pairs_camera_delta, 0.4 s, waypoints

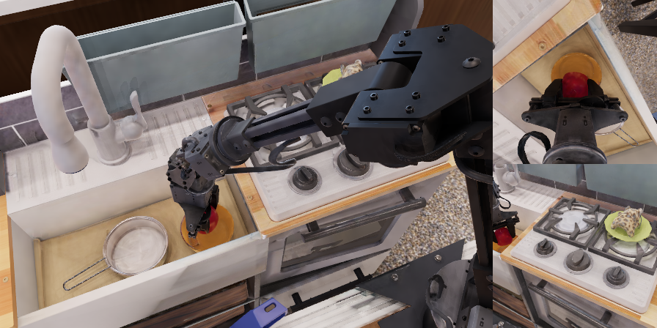R -61 74 598, -2 55 84, -24 81 -54, 37. Camera 501, 0 -56 -83

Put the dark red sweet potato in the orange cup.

position x=-2 y=+22 z=+29 rotation rx=-0.1 ry=+0.5 rz=-0.3 grip=-7
